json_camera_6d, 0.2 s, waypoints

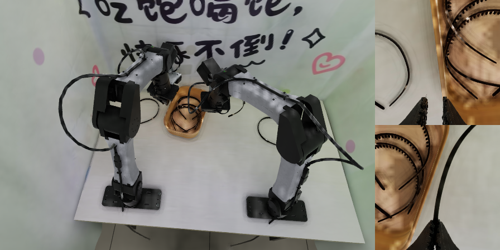R 90 -60 871, -8 27 96, 100 3 8, 4. L -87 -92 896, 3 45 89, 91 37 -21, 16. Camera 824, 1 -51 -86
{"right": {"position": [0.090, -0.060, 0.871], "rotation": [0.005, -0.961, 0.275, 0.996, 0.028, 0.080], "gripper": 0.004}, "left": {"position": [-0.087, -0.092, 0.896], "rotation": [0.423, -0.813, 0.400, 0.906, 0.366, -0.215], "gripper": 0.016}}

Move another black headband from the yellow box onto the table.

{"right": {"position": [0.171, -0.033, 0.915], "rotation": [0.000, -0.970, 0.243, 0.991, 0.033, 0.132], "gripper": 0.000}, "left": {"position": [0.011, -0.075, 0.905], "rotation": [0.729, -0.587, 0.352, 0.684, 0.601, -0.414], "gripper": 0.017}}
